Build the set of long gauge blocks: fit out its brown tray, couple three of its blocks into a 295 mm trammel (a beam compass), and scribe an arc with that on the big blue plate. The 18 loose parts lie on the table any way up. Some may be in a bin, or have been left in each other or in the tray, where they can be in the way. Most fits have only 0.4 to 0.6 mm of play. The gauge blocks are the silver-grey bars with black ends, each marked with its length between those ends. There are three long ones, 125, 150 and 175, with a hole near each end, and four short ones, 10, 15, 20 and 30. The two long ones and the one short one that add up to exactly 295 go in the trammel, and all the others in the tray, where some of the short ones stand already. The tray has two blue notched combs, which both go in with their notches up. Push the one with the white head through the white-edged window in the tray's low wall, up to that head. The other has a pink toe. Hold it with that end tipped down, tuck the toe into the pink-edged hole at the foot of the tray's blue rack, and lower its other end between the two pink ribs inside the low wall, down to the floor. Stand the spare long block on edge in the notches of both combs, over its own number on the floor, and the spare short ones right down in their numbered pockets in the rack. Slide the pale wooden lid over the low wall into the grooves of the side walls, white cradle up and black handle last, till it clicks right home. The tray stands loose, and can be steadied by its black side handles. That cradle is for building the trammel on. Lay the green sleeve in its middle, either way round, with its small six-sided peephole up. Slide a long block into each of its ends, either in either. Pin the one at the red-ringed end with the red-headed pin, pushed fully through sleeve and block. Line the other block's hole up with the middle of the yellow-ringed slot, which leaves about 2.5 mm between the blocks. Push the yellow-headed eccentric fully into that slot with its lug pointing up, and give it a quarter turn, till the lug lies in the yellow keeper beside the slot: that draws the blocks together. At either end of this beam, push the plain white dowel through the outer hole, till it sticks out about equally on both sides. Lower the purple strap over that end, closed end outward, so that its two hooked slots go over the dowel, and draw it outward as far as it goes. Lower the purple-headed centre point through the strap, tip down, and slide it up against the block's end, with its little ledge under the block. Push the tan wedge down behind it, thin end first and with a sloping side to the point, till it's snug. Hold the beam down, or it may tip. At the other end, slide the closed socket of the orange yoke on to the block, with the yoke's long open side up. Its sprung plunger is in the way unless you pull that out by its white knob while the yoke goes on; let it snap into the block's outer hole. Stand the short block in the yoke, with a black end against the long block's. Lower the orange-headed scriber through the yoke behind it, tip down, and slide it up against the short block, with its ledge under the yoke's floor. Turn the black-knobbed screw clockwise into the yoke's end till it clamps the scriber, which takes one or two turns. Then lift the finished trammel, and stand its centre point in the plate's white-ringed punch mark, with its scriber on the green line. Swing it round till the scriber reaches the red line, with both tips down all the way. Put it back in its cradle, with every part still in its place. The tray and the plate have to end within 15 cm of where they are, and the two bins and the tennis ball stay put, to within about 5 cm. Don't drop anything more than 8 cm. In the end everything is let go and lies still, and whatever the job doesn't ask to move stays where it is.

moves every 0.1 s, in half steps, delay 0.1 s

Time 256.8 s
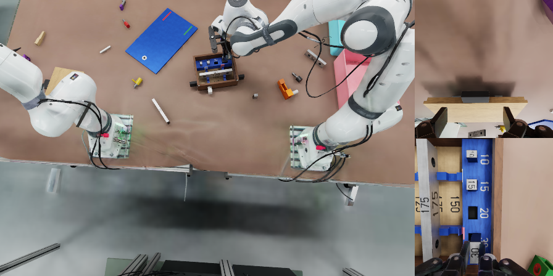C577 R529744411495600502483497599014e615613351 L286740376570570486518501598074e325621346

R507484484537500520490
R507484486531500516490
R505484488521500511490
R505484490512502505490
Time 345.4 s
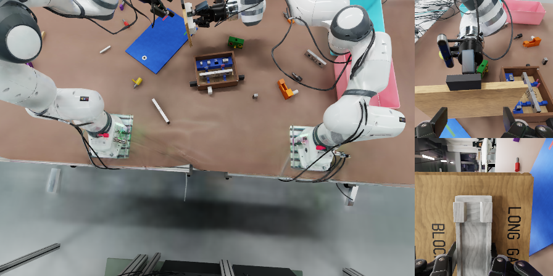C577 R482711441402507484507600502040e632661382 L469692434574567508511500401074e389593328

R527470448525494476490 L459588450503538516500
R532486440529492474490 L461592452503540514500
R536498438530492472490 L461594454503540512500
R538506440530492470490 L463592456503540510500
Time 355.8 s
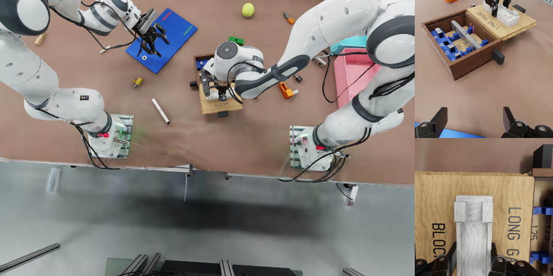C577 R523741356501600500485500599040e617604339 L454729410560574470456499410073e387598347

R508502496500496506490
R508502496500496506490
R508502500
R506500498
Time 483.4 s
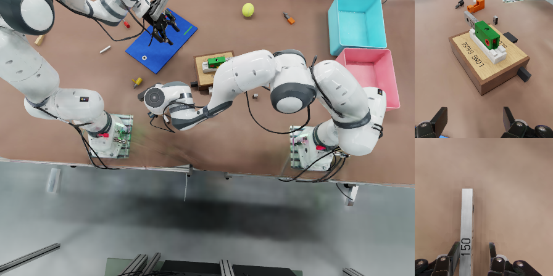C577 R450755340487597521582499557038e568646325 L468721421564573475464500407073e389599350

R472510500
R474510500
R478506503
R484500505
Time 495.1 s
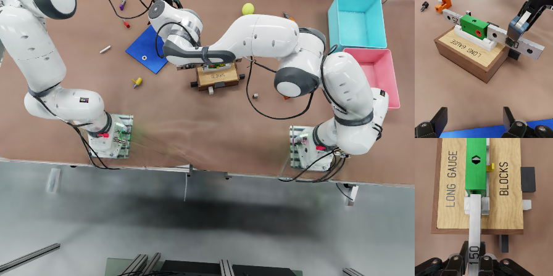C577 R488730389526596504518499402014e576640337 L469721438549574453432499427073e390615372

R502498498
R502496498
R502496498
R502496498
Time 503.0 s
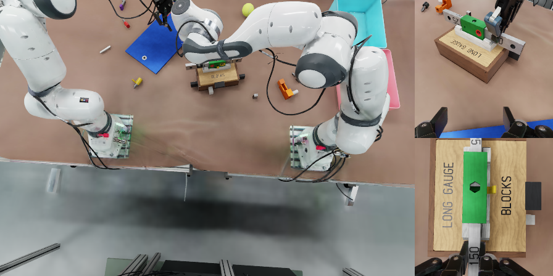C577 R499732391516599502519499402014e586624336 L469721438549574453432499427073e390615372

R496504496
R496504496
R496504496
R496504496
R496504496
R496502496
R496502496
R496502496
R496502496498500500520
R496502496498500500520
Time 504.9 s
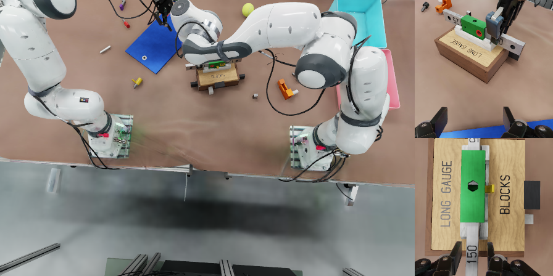C577 R498733390516599502519499402034e586624336 L469721438549574453432499427073e390615372

hold
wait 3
R470496494498500506500
R439492490499500512500
R437492488499500512500
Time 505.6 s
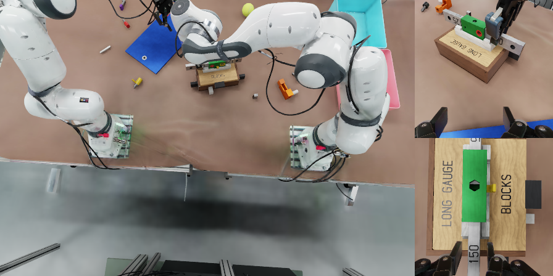C577 R497732390515599502519499402034e586625336 L469721438549574453432499427073e390615372

R427494486499500514500
R425498488499500514500
R425498488499502514500
R443500491499502510500
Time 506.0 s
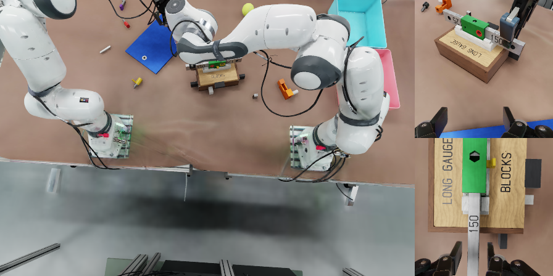C577 R488731388509600501520499402034e584627336 L469721438549574453432499427073e390615372

R449500493501502510500
R456500495500502508500
R457498493500502508500
R459498492498504508500
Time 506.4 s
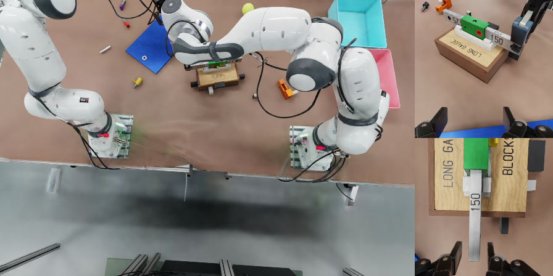C577 R482730388505600501520500402034e581630337 L469721438549574453432499427073e390615372

R463500492498504508500
R468500494500504506500
R468500494500502506500
R468500494500502506500
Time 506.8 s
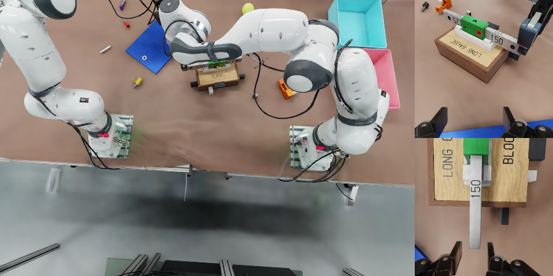C577 R478730387503600500520500402034e580632337 L469721438549574453432499427073e390615372

R472500494500502506500
R478500495
R484500495
R486500495
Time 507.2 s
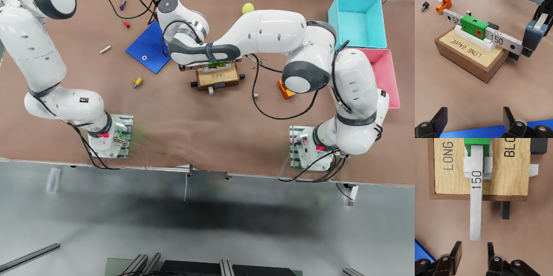C577 R476730387502600500520500402034e579634337 L469721438549574453432499427073e390615372

R488500495
R488500495
R490502497
R494502498
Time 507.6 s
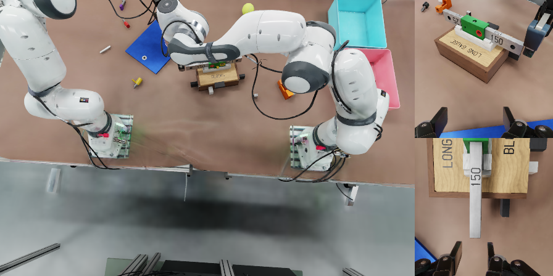C577 R475730386501600500519500402034e579634337 L469721438549574453432499427073e390615372

hold
hold
hold
hold
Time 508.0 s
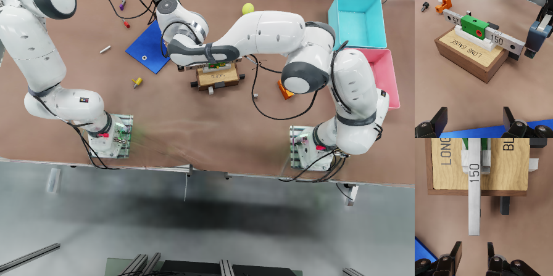C577 R474730386500600500519500402034e579634337 L469721438549574453432499427073e390615372

hold
R504500502500500500469
R506500502500500500469
R508500502500500500471
R510500501500500500485
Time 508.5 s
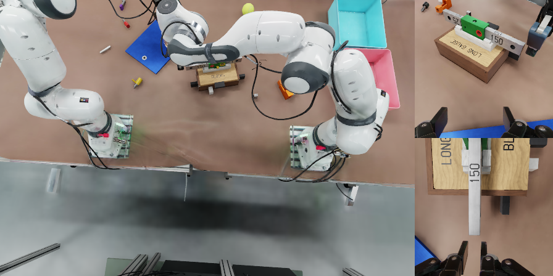C577 R474730386500600501519501402011e579634337 L469721438549574453432499427073e390615372

R512500501
R516500501
R520500503
R522500503
R524500501
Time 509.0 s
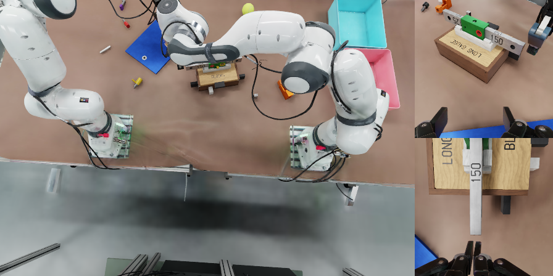C577 R474730387500600501518501402003e579634337 L469721438549574453432499427073e390615372

R524500499
R526498496
R526496496
R526494496
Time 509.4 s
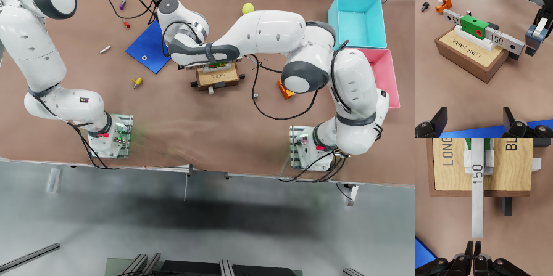C577 R474731387499600501518501402003e579634337 L469721438549574453432499427073e390615372

R528494496
R528492494
R530494494
R526498492
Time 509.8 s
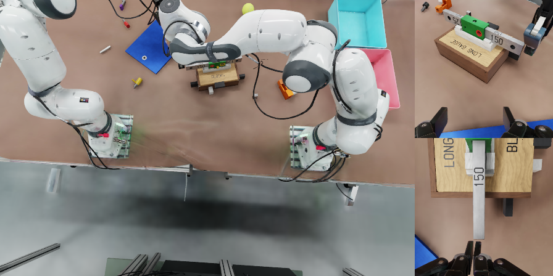C577 R475730388499600501518501402003e580633337 L469721438549574453432499427073e390615372

R523502491e505482490
R521504491
R520506493
R518504495
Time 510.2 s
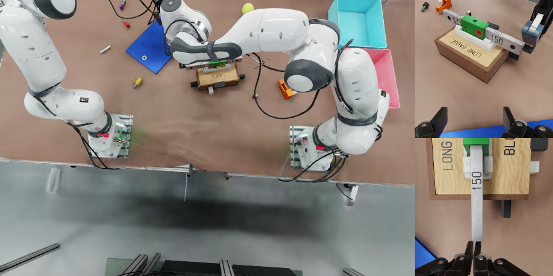C577 R476730388499600500517500401003e581632337 L469721438549574453432499427073e390615372

R512500495
R508498496
R506500498
R502500500
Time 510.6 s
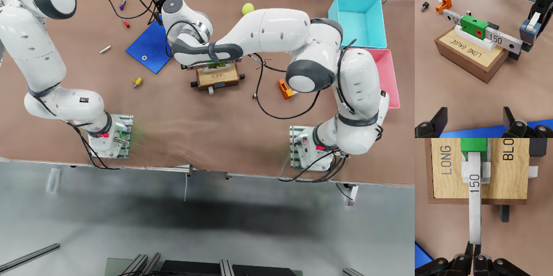C577 R478730387500600501519501402003e581630336 L469721438549574453432499427073e390615372

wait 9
R492502500
R486502499
R484502499
R484502499
R484502501
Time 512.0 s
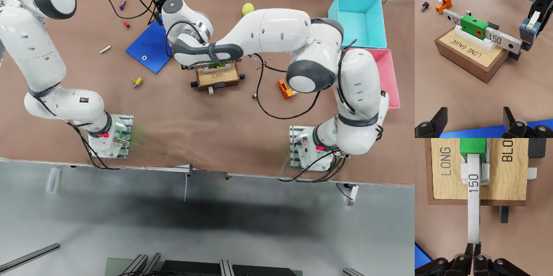C577 R478730387500600501519501402003e581630335 L469721438549574453432499427073e390615372

R486502501
R486502503
R488502503
R490502501
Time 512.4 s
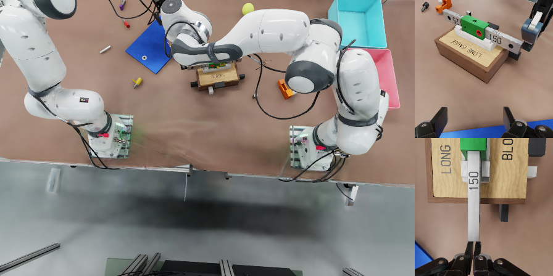C577 R477730386500600501519501402003e581630335 L469721438549574453432499427073e390615372

R494502500
hold
hold
hold
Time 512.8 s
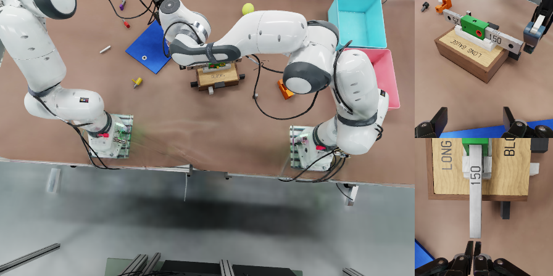C577 R476730387500600501519501402003e580632336 L469721438549574453432499427073e390615372

R502498498
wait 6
R494470496 L490504505498492506470
R486440495 L478506507497484514470
R480420495 L473508512495476520472
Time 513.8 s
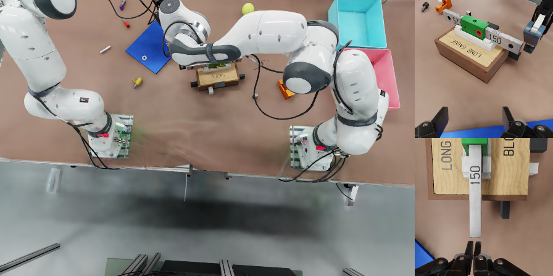C577 R476729387500600500519500402003e580632336 L469721438549574453432499427063e390615372

R482432497 L461512514494468530489
R488458499 L453514517492462537500
R494486500 L447516515495458542500
L445514515495454544500
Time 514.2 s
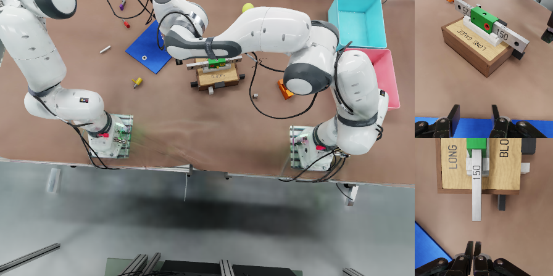C577 R474720386500600501519501402003e580632335 L465723440548576456443488418043e390615372

R500504502 L443512511497454544500
R498504502 L440510508497452544500
R498504502 L436510506499452542500
R498504502 L434510504499452542500
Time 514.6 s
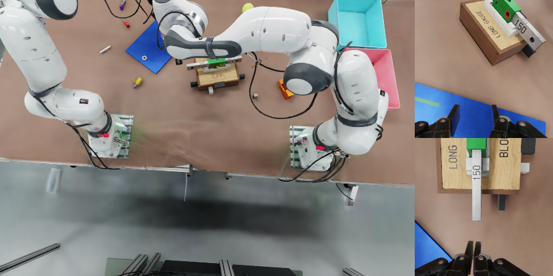C577 R474719386500600501519501402003e580632335 L459725445542582461465475410043e391614371

R498504502 L434510504500450540500
L434510504500450540500
L436510502502448540500
L436508502502448538500
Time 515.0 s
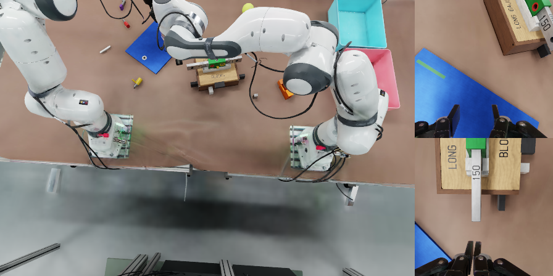C577 R474720386501600501519500402003e579632335 L452728448537587468491469405043e391612369

L436508502504448538500
L436506502504448536500
L436506502504446534500
L436506502506446532500
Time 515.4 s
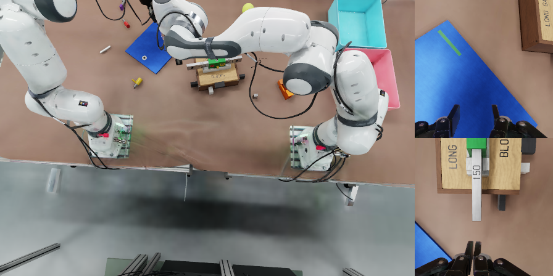C577 R474720386500600501519501402003e579632335 L445730450530592475519469407043e392611367

L436504502506446532500
L436504502508446532500
L436502502508446530500
L438502502510444527500
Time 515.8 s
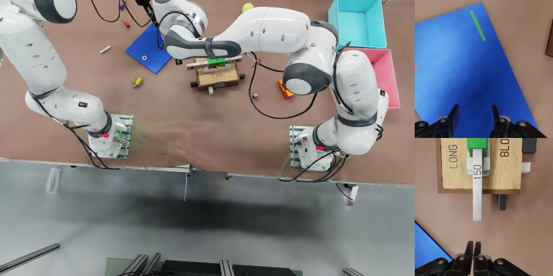C577 R473720386500600501519501402003e579632335 L437733453523596482546473415043e393609365

L438502502512444527500
L438502502512444525500
L438500500511444523500
L440500500513444523500
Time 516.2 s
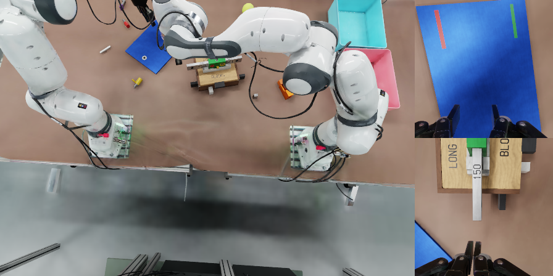C577 R473720386500600500519500402003e579632335 L430735456516598490569482430043e393608363

Re494502492 L438498502513444521500
Re494502492 L440498502515444521500
L442498499515444519500
L442498499517444517500
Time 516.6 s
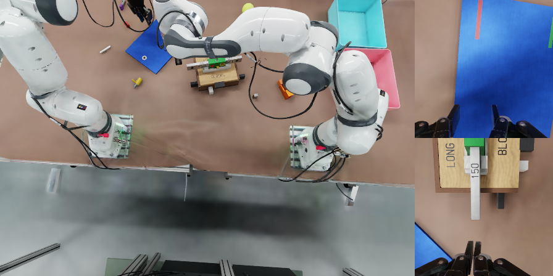C577 R473720386500600499517499402003e579632335 L423737459508600497587491451043e394608362

L442496499519444515500
L442496499519444515500
L442494499519444513500
L444494499521444513500
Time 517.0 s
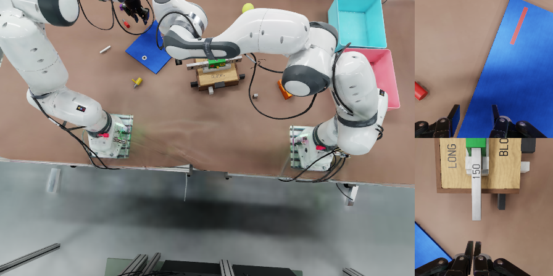C577 R473720386500600500518500402003e579632334 L415739461501600505597501476043e395607362

L446494499523444511500
L448496499523444509500
L450496497522444507500
L448496499524446507500
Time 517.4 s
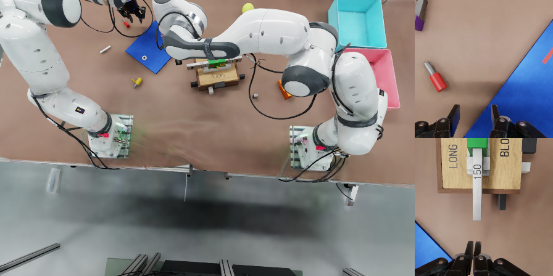C577 R473720386500600501519501402003e579632334 L408741464493599512600507503043e397607361

L448498501524446505500
L450500501526446504500
L454502501524450503500
L458504503524456503500
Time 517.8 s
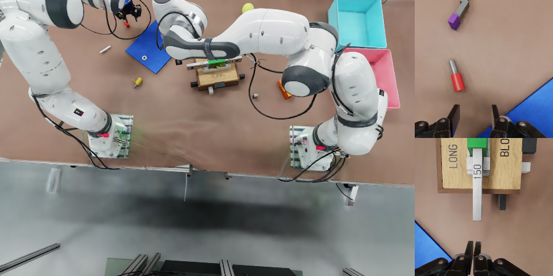C577 R473720386500600501519501402003e579632334 L401741465486597520595508530043e398607360

L466506502520462501500
L476504499516474501500
L480502497514478501500
L482500497514480499500
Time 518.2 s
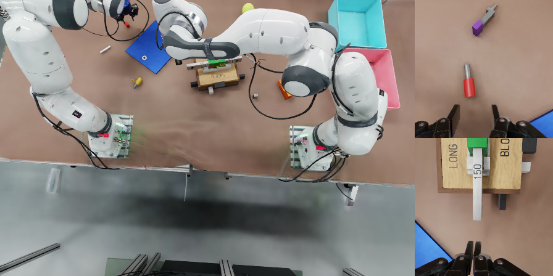C577 R473720386500600501519501402003e579632334 L396743467481595524589506546043e401608360

L480500497516478499500
L478500497516478499500
L476502497516478499500
L484500495512482499500
